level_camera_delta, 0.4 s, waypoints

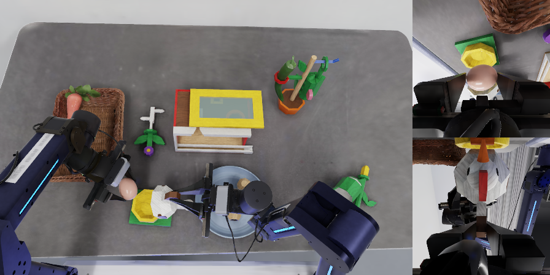R -44 721 188, -100 -7 6, -6 1 -100, 14. L -166 761 217, 51 84 -20, 35 1 94, 49. Camera 865, 4 90 43, 100 -4 0

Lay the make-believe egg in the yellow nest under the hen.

R502506501500501498493 L522513484502498500494
